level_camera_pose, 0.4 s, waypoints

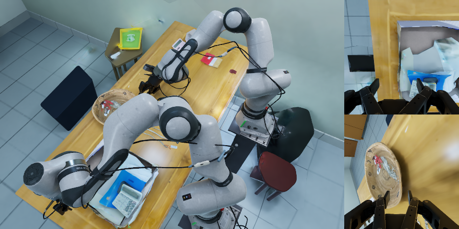R -192 1129 894, -60 76 -25, 71 64 29, 48. L -415 1021 243, 2 100 3, 51 -4 86, 89. Camera 1229, -1 83 55, 100 1 0
R452782473440576475571564529048 L396755311502600503551496586089

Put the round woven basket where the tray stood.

R452782473440576475571564529049 L395755311502600502551497586089
